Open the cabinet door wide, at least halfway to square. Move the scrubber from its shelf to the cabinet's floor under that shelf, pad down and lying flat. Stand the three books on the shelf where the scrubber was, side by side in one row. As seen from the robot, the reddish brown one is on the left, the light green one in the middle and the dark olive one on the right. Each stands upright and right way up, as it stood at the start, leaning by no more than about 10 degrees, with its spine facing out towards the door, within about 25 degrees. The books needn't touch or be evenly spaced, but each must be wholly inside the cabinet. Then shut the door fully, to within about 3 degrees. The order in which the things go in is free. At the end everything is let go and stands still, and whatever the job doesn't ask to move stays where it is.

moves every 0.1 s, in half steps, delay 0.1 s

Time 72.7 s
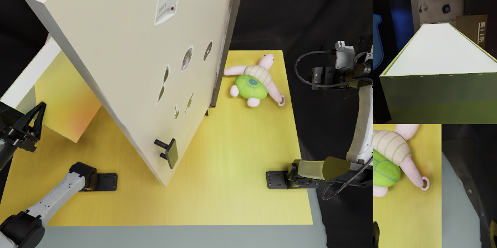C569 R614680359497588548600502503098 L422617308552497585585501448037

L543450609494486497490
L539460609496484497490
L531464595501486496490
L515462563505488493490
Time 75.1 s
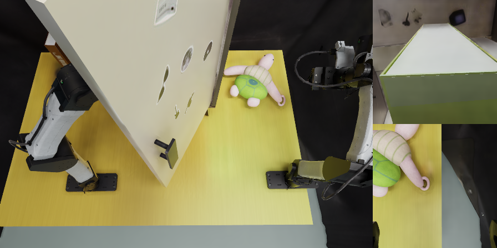C569 R614680359497588548600502503098 L472609364514500599599502486037

L526510546503498494490
L513506538503500494490
L499506534505498493490
L496508528505496493490
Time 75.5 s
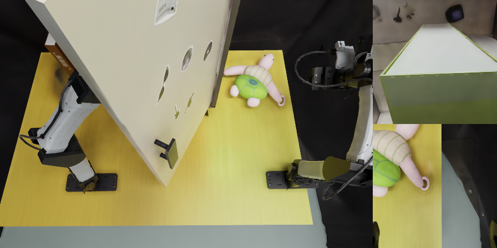C569 R614680359497588548600502503098 L475611370512500599599501488037

L497514524503496494490
L494512513500498498490
L489506505
L490508501500500498490
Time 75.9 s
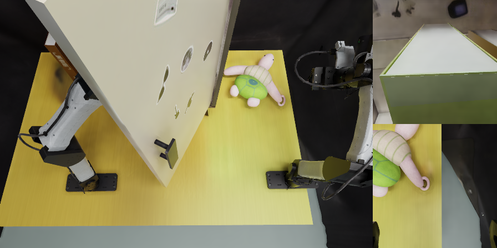C569 R614680359497588548600502503098 L476615373511500599599502489037

L490512499
L488508496500500498490
L486504496
L488504496
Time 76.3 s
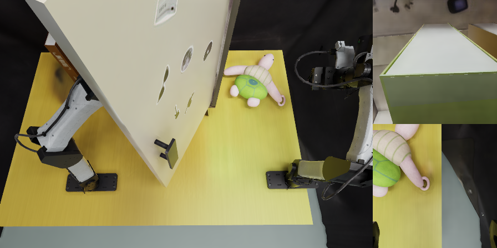C569 R614680359497588548600502503098 L476617373511501599599502489037

L488502498
L490502499
L490502499
L490502499
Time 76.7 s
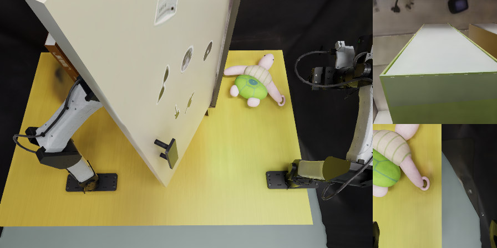C569 R614680359497588548600502503098 L476617373511500599599502489037

L490502499
L492504501
L496502501
hold
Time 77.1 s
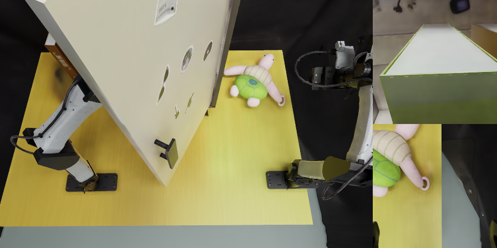C569 R614680359497588548600502503098 L475617373511500599599501489037

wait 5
L502508500
L502514500
L502514500500500502523
L504514503498500502523
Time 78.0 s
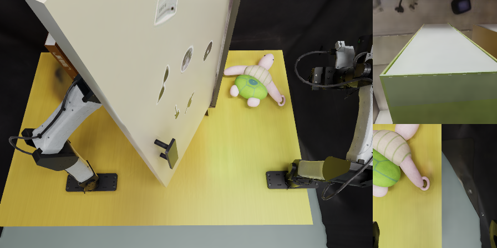C569 R614680359497588548600502503098 L474617373510499599599500490038

L506514503497500504521
L506516503497500506500
L506516503497500506500
L508518503495500505500
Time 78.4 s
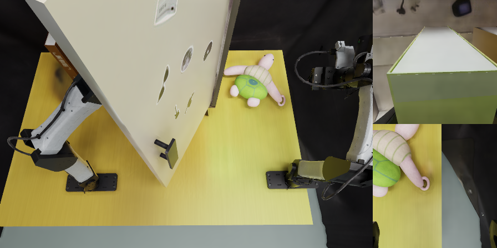C569 R614680359497588548600502503098 L474617373510498599599499490059

L499516480495498505500
L490514454497494504500
L482514429497492504500
L474504413500490500500
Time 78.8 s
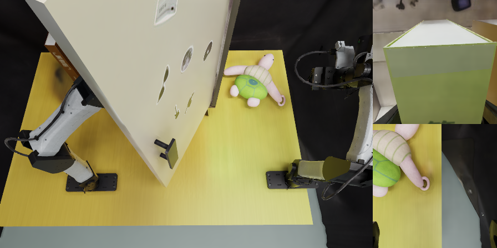C569 R614680359497588548600502503098 L474620367510501599599502490059

L473494435502490498500
L464502442500492500500
L462514442500498502500
L459528431497502506500
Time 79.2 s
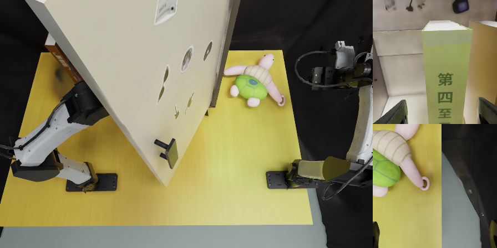C569 R614680359497588548600502503098 L469619356509500600600501491059

L473518448
L457514459500502502500
L448524468499502504500
L441540463497506508500
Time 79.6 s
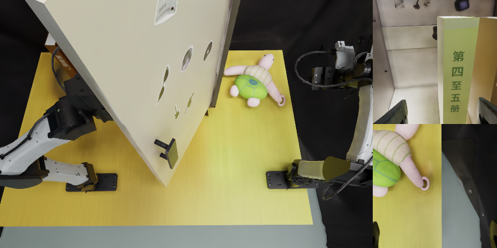C569 R614680359497588548600502503098 L462622347512499599599500488059

L452526471497506506500
L451524475499508506500
L452538481499510508500
L448554484496512512500
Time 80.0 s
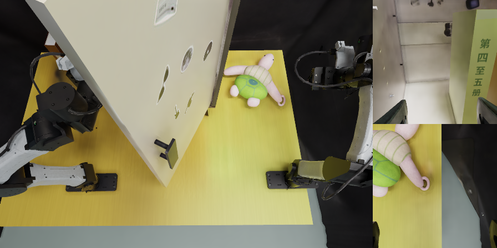C569 R614680359497588548600502503098 L450624342515498599599498485059

L461540490497510510500
L458536494499510508500
L458546500499510508500
L453560505499510510500
